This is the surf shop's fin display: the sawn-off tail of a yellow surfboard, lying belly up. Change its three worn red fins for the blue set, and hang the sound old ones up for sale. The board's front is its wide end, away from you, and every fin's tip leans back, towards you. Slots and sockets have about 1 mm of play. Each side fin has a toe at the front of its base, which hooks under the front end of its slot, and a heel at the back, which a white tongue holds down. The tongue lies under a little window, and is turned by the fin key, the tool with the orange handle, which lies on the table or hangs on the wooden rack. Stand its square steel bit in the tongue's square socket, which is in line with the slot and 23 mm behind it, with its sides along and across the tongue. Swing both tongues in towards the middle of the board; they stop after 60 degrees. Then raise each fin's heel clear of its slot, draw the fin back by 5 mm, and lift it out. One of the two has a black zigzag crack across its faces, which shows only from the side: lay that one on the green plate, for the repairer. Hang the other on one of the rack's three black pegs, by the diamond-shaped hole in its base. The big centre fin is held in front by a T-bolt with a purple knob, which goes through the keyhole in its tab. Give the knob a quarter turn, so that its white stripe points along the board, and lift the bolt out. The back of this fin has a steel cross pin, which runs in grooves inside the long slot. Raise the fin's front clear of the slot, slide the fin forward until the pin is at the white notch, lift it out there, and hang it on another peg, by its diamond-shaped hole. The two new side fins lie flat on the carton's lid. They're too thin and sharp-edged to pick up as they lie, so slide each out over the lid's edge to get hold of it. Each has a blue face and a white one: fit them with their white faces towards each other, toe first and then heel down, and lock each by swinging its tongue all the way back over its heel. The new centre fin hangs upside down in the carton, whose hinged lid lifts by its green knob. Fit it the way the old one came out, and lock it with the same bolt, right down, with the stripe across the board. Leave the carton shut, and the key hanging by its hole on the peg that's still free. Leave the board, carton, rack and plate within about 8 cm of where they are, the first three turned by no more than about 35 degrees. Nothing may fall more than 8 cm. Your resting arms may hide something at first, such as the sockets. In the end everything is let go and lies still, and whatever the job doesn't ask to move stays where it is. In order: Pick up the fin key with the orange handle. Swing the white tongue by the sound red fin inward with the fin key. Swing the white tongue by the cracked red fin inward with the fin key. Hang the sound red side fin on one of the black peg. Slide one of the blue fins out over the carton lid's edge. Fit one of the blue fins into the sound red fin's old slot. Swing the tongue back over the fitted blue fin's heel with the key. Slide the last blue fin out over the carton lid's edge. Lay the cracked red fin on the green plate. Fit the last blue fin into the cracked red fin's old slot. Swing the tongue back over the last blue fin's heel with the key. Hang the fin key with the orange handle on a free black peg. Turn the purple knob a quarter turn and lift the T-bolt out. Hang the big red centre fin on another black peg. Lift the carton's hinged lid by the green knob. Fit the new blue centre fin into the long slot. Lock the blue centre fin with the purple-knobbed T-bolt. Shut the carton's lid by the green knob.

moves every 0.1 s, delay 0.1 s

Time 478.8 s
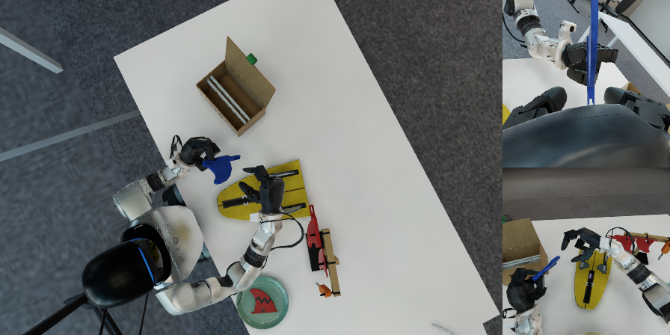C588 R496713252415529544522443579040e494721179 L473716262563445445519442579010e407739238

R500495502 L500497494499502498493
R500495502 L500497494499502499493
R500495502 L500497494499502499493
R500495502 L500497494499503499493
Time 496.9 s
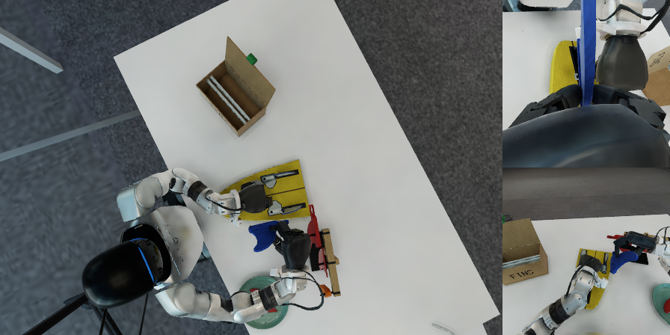C588 R517723213432561542506448585006e496715159 L504751235501600499599499485032e444736250

L499506500
L499504500
L499503500499500500466
L499502500499500500466
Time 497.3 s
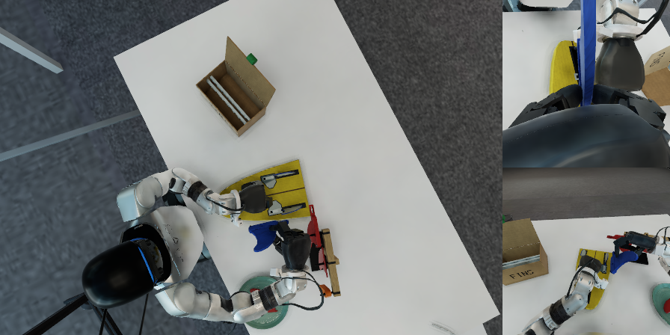C588 R517723213432561542506448585006e496715159 L504752235501600499599499485029e444736250

L499502500500500500477
L499502501500500501488
L499502501500500501488
L499502501500500501488
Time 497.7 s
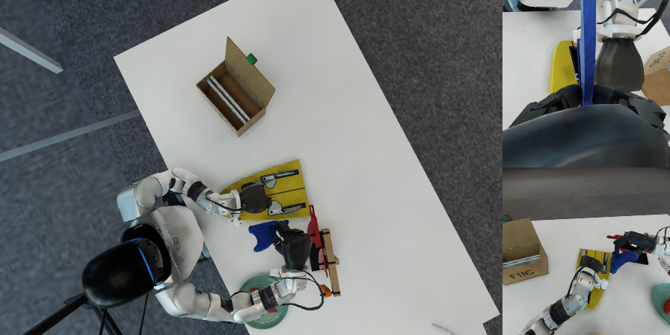C588 R517723213432561542506448585006e496715159 L504752235501600499599499484016e444736250

L499502501
L499502501
L499501501
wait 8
L499496500
L499490500
L500486500
L502482500
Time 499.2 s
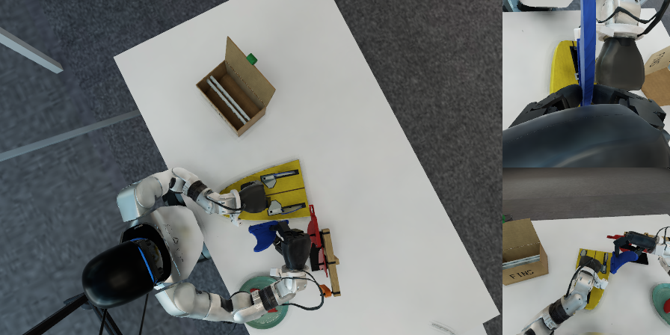C588 R517723213432561542506448585006e496715159 L503751235498600499599502485016e444736250

L503479500500500497490
L503476500501500497490
L503474500501500497490
L503474500500500497490
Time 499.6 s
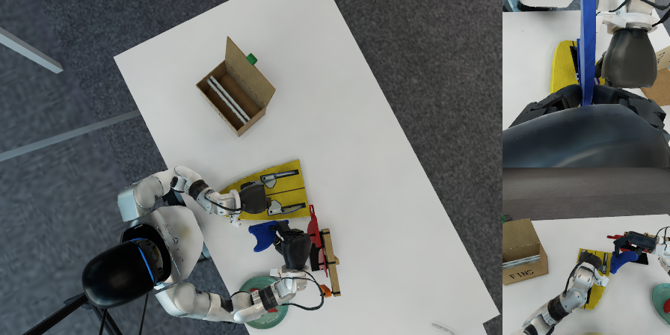C588 R517722213432561542506448585006e496715159 L503745235497600499599502484016e447734252

L503481512493501497490e503491517
L502487524486502497490e492492527
R497505508497499493498 L501492532479503498490
R494510515493499486498 L502491532476504497490
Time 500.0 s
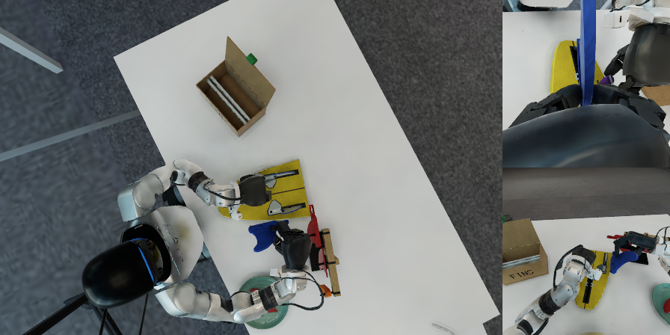C588 R517722214433561542506448585006e496715159 L503741241498600491599501484016e447731257

R490515521489499481498 L503492534475505497490
R489518522487499480498 L503492535475505496490
R489518522487500480498 L503492535475504496490
R490519521487500480498 L503492536475503496490
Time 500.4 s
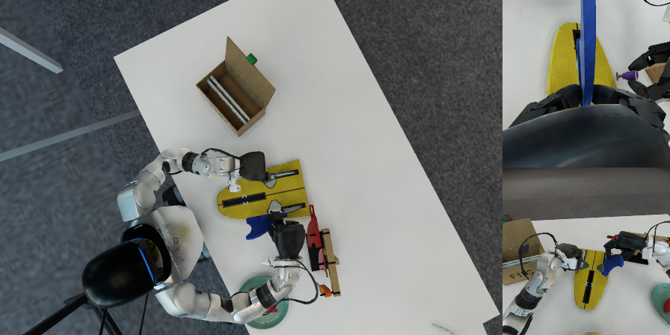C588 R514726220447577534496457590006e496715159 L503740254497593464598496481016e440729266

R490517522488500479498 L503492537476503497490
R490518522488500480498 L503492538476504497490
R490516522488499479498 L503491525483502496490
R491516522489499479498 L503492512491501496490
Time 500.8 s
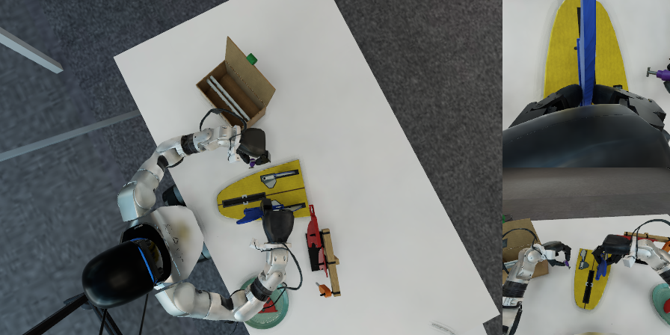C588 R511732227467592522487472595006e496716161 L502740266495580441597491479016e439725270

R492516520489500481498 L503493503497500496490
R493516517491500484498 L503493502499499496490
R495513513493500487498 L503493502499499496490
R497512507496500491498 L503493502499499496490
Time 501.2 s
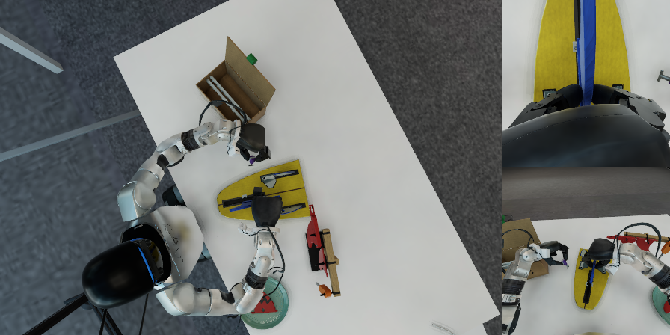C588 R508736234486598511481486597006e497717166 L502740267495578437597489478016e439724271

R499511504498500495498 L503494502499499497490
R499510502 L503494502499499497490
R498512502 L503494502499499497490
R499513500 L503494502499499497490
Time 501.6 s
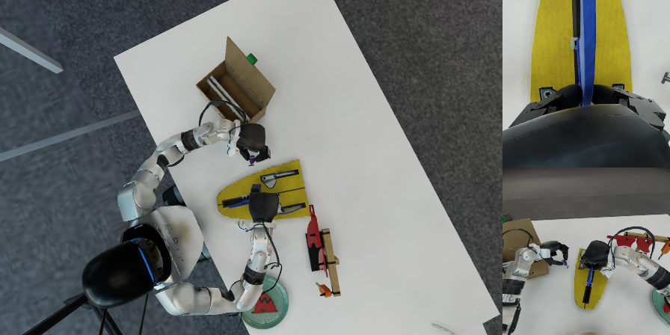C588 R508739235492599509480490597006e496718167 L502740267495577437597488478016e439724271

R498514500 L503493502500499497490
R498512500 L503493502500499497490
R498509500 L503493501500499497490
R498507500 L503494502499499497490
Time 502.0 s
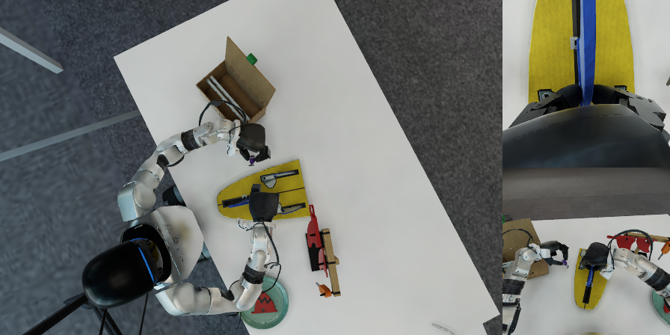C588 R508741235492599509480490597006e496719167 L502739267495577437597488478016e439724271

R498506500 L503494502499499497490
R498506500 L503495502
R497506500 L503494501500499497490
R497505500 L503494501500499497490
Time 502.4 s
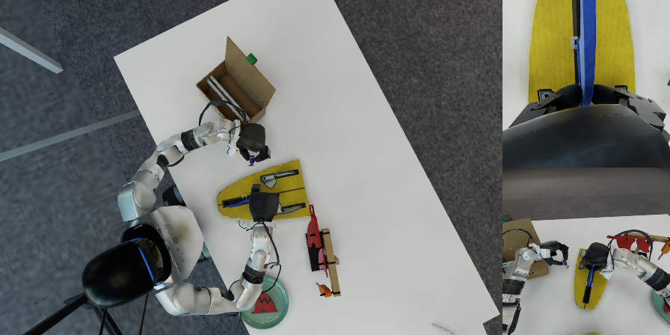C588 R508742235492599509480490597006e496719167 L502739267495577437597488478016e439724271

R497505500 L503494502500499497490
R497505500 L503495502
R497505500 L503495502
R497505500 L503495502
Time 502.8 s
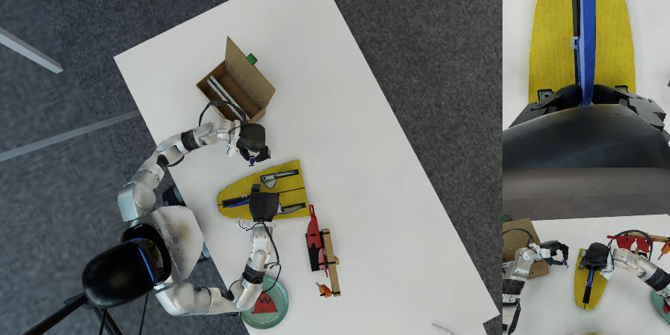C588 R508742235492599509480490597006e496719167 L502739267495578437597488478016e439724271

R498503500 L503495502
L503495502
L502495502
L502496501
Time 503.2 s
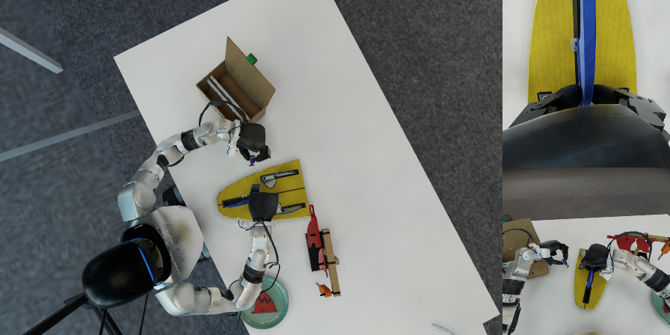C588 R508743235492599508480490598006e496719167 L503739267497578437597487479016e439724271

L501497501
L501497500
L501497500
L501497500
L501497500
L501497500
L501497500
L501498500
hold
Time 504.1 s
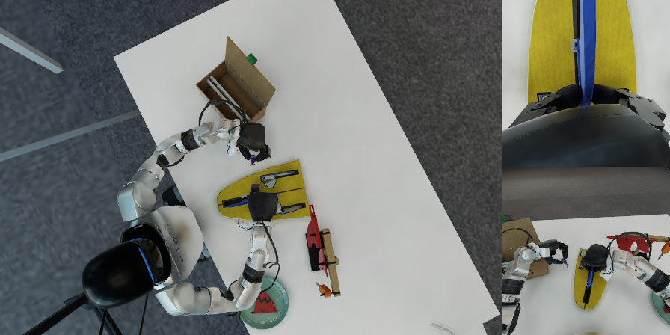C588 R507743235492599508480490598006e495720167 L503738268498578437597486479016e439724271

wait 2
R500502501
R499504502500501500498
R500506501
R501506500
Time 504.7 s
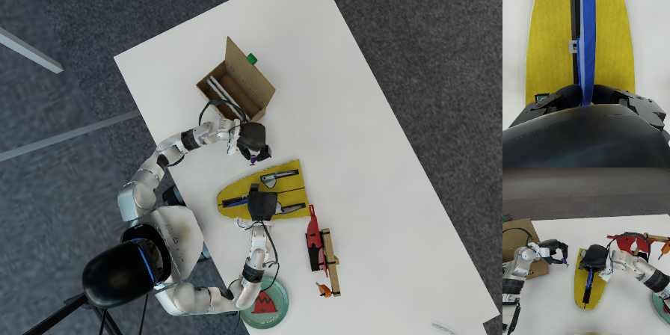C588 R507744235492599509480490597006e495720167 L503738268498577437597486479016e439723271

R501503500
R502502499
R502501499
R502501499
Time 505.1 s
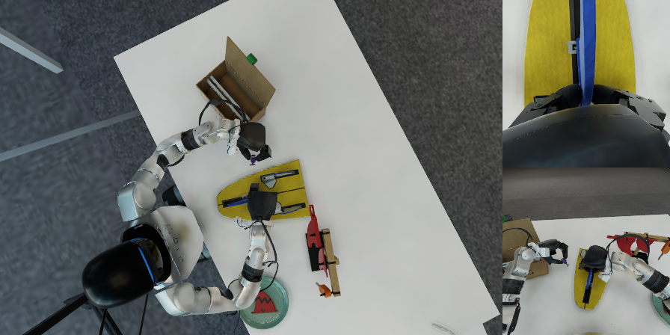C588 R507745235492599509481490598006e495720167 L503738268498577437597486479016e439723271

R501501499
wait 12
R501501500
R501502500
R501503500
R500503501
R499504500
R499505500
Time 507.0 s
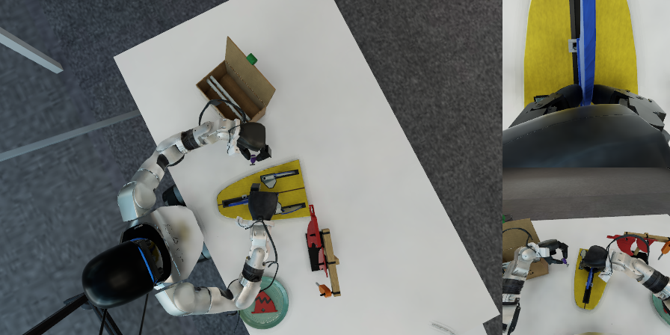C588 R507745235492599509481490598006e495720167 L503738268498577437597486479016e439723271

R499505500
R500506500
R500505500
R499505500
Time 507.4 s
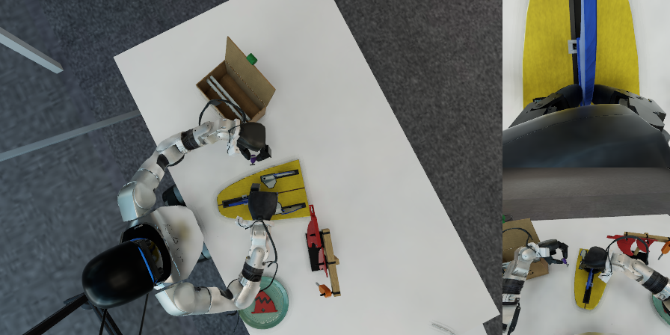C588 R507747235492599509481490598006e495721167 L503738268498577437597486479016e439723271

R499503501
R499502501
hold
hold
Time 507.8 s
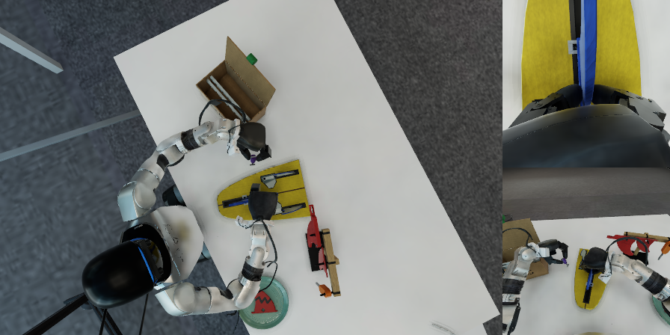C588 R507748235492599509481490598006e494721167 L503738268498577437597486479016e439723271

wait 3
R499501500
R499502500
R500503500
R500504500
R500504500
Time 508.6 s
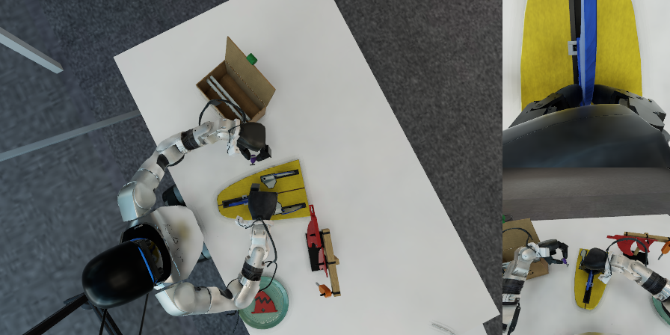C588 R507749235492599509481490598006e494722167 L503738268498577437597486479016e439723271

R500504500
R498503499
R497502499
R495501499
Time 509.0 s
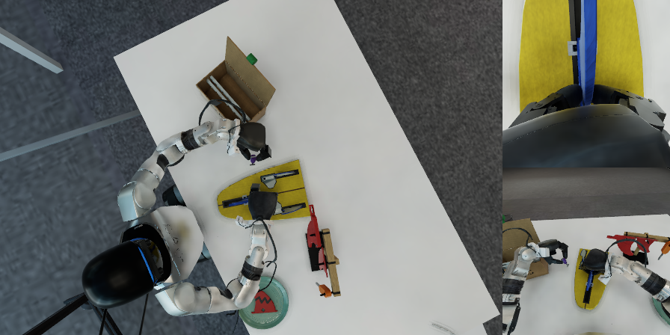C588 R507750235492599509481490598006e494722167 L503738268498577437597486479016e439723271

R494501499
R494501498
R493501498499499501498
R492501498
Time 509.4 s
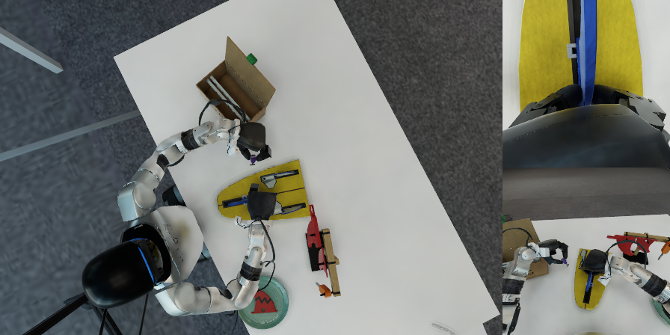C588 R506750235492599509482489598006e494722167 L503738268498577437597486479016e439723271

R494501498
R495501498
R497501498
R498501498
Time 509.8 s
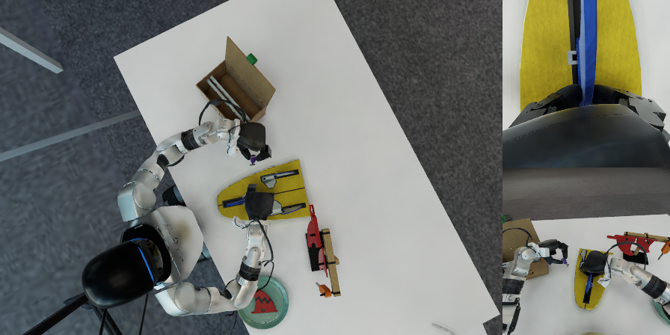C588 R505750235492599509481490598006e493723166 L503738268498577437597486479016e439723271

hold
hold
hold
hold
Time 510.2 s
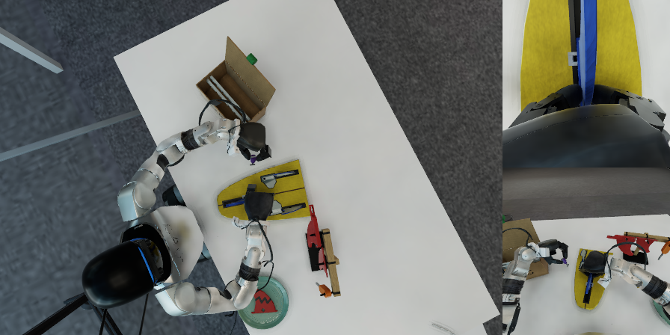C588 R504750235492599509481490598006e493723166 L503738268498577437597486479016e439723271

hold
R497501499499500502498
R495501499
R492502498499500504498
R490502498499500505498
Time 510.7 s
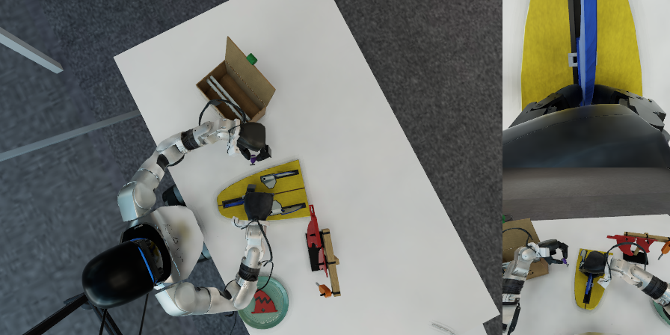C588 R504750234491599508482490598006e493723166 L503738268498577437597486479016e439723271

R488502498499500506498
R488502498499500506498
R488502499500500506498
R489501499500500505498
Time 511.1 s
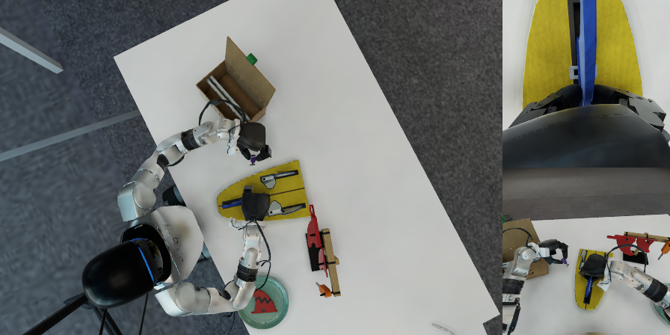C588 R500751233485599506482491598006e492724165 L503738268498577437597486479016e439723271

R489501499500500505498
R488501499500500504498
R492500500500500503498
R493500501500500503498
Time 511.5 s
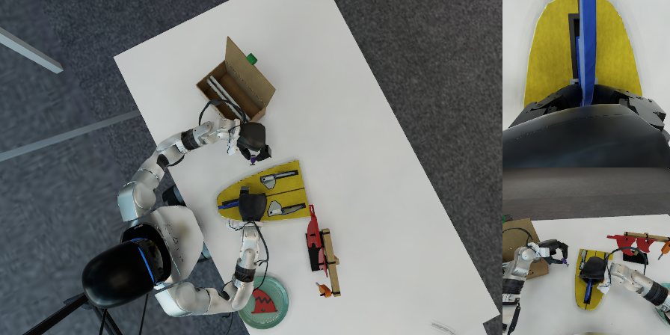C588 R497752232481598505483491598006e491725164 L503738268498577437597486479016e439723271

R494500501500500504498
R495502501500499507498
R498503502500499509498
R501504503499500510498
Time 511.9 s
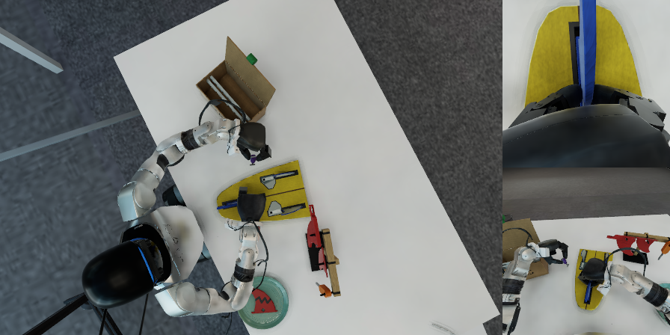C588 R496753232476597504484492598006e490726164 L503738268498577437597486479016e439723271

R503503503499500510498
R502501503500500507498
R501499502500500504498
R501499502
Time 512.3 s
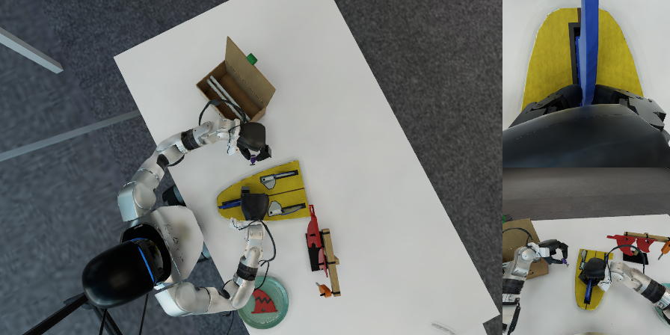C588 R496754232467594503484491598006e491725165 L503738268498577437597486479016e439723271

R501499502
R501499502
R501499502
R501499502
R501499502
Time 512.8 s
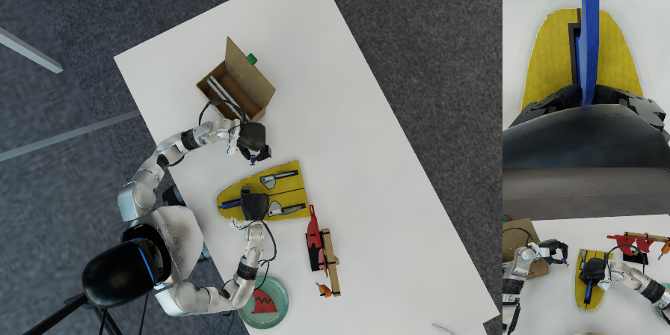C588 R496754232466594503484491598006e491725166 L503738268498577437597486479016e439723271

hold
hold
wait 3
R501499501501500499534
R502499500501500499534
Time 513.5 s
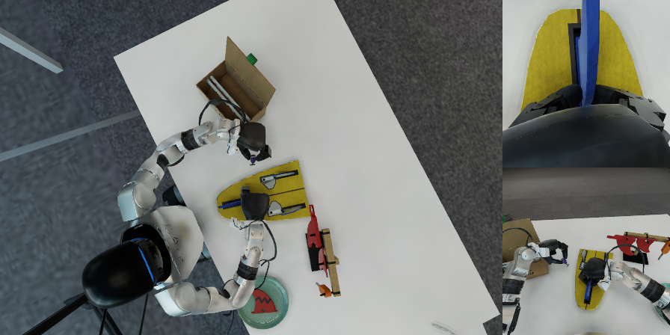C588 R496754232466594502484492598007e491725166 L503738268498577437597486479016e439723271

R502499501501500499526
R502498501501499499517
R502498501501500499512
R501497501502499499509
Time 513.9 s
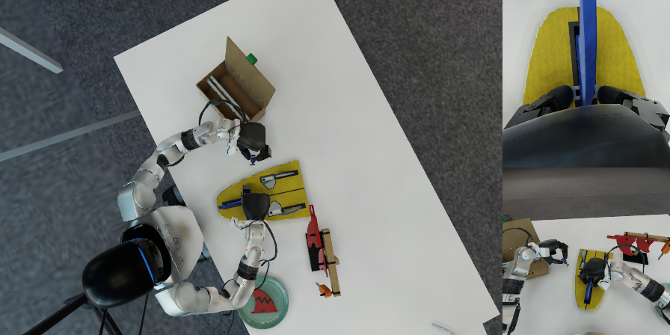C588 R496754232466594502485493599026e491725166 L503738268498577437597486479016e439723271

R501496502502500499507
R501497502502500499506
R501497502502500499506
R501497502502499499505
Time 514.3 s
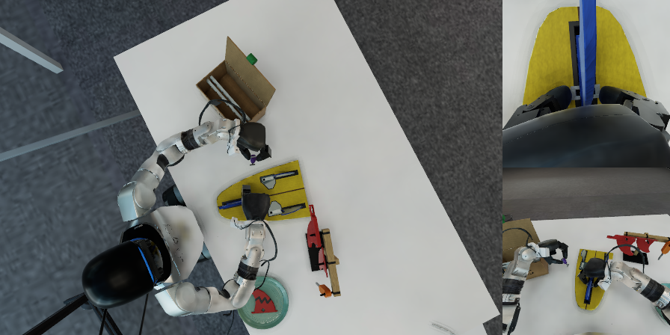C588 R496754232466594502485492599030e491725166 L503738268498577437597486479016e439723271

R501497502502499499505
R501497501501499499505
R501496502501500499505
R501496502502500499505
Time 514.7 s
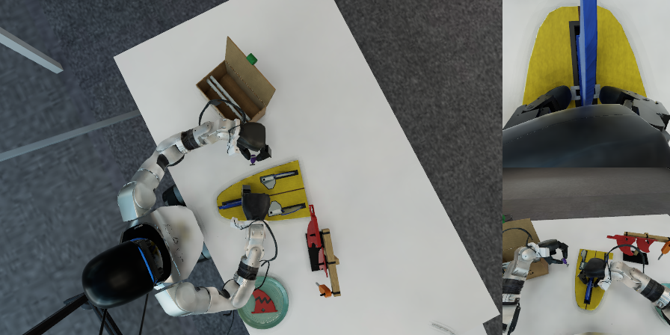C588 R496755232465594502485492599030e491725166 L503738268498577437597486479016e439723271

R501496502
R504484501
R509472501
R512462501
R513459501
R513465496506505498500
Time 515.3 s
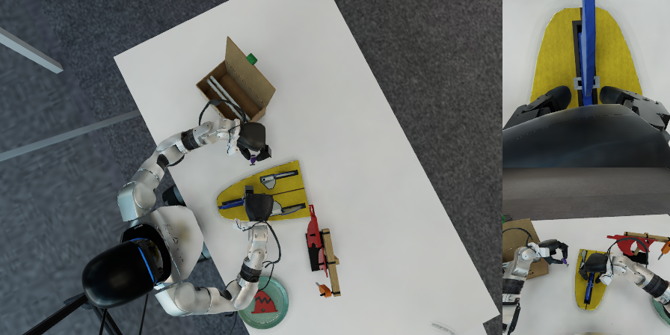C588 R499747232466594501485493599030e493722165 L503738268498577437597486479016e439723271

R514471492509511498500
R515476488512516496500
R514479487514518496500
R515480486514519495500
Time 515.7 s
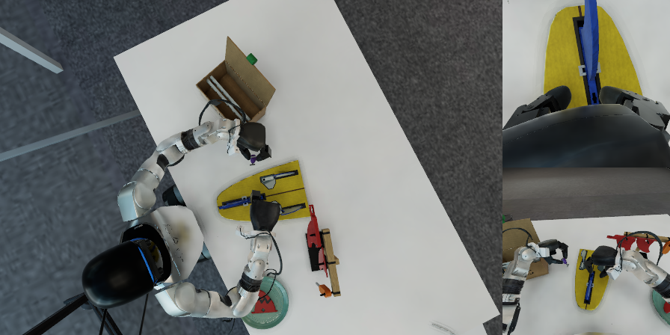C588 R503740229467594510495488599030e494720161 L503738268498577437597486479016e439723271

R517480486514519494500
R517480486514519493500
R517480485514520493500
R517480484514520493500
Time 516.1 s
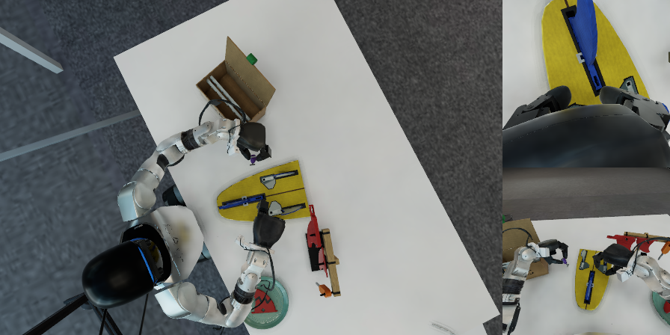C588 R508735223475591532519472594030e488723153 L503738268498577437597486479016e439723271

R518480483514520493500
R518480483513520493500
R518480483513520493500
R517480483512521493500
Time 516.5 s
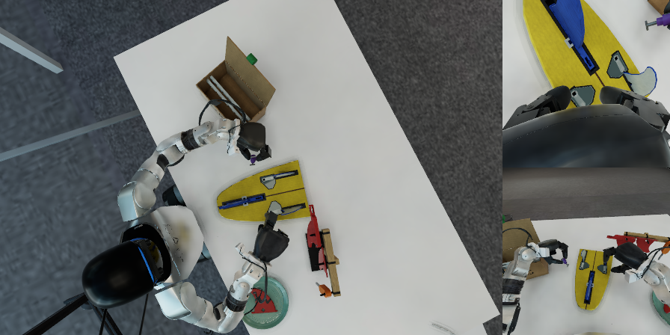C588 R513730218488586550538458582030e482725148 L503738268498577437597486479016e439723271

R517481482512521493500
R516481482512521493500e484513500
R517481481512520493500e484513502
R516481481512520492500
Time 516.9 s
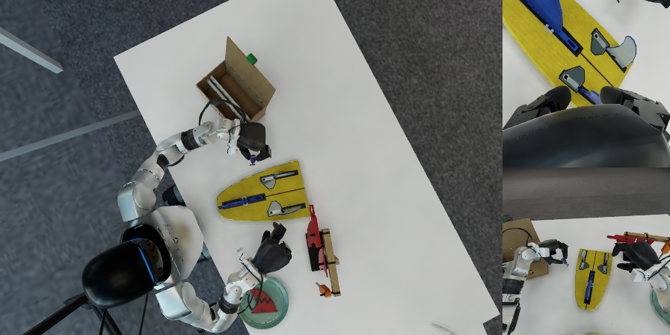C588 R518726212504578562554446564030e478728147 L503738268498577437597486479016e439723271

R516482480511521492500
R515482481512521493500
R515483480511521494500
R515484480511521494500
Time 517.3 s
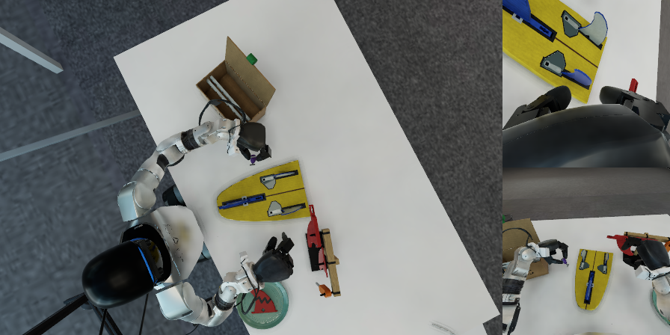C588 R523721207523568570564436542030e474732149 L503738268498577437597486479016e439723271

R514484479511521494500
R509488485507514495500
R504492492502507496500
R501495497500503496500
